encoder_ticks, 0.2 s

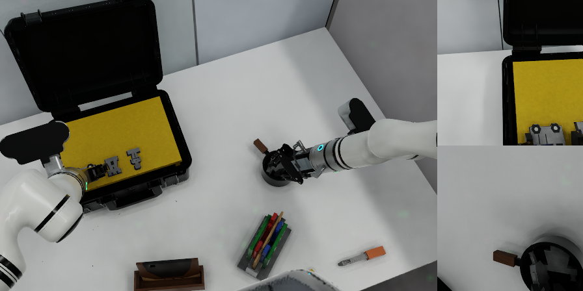R joints 34 77 -163 -60 -53 -11 230, 399 -242 54, 41 34 -85, -80 -31 -51, 19. L joints -47 -104 129 69 -19 -58 -61, 494 150 123, 55 -1 -84, -1 -100 0, 55. Camera 90 12 841, 45 -17 -88, -35 -94 0
2438,2928,190,1362,1442,1928,4665,19,1514,869,3515,2832,1834,1390,1359,55

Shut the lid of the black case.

2485,2838,102,1247,1446,1987,4739,20,1528,907,3506,2950,1825,1303,1345,55
